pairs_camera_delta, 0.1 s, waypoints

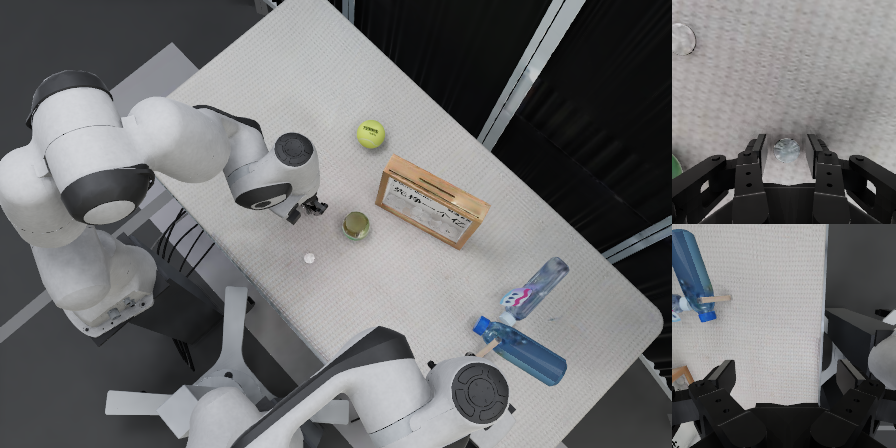R 169 273 1051, 1 24 97, -73 66 -16, 85. L -76 -48 1470, 0 27 96, -79 -59 17, 34. Camera 1430, 0 -26 -97

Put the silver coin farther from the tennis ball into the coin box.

R: position x=+0 y=+0 z=+0 rotation rx=+0.0 ry=+0.0 rz=+0.2 | L: position x=+1 y=+0 z=+5 rotation rx=+0.0 ry=+0.3 rz=+0.2 grip=-1
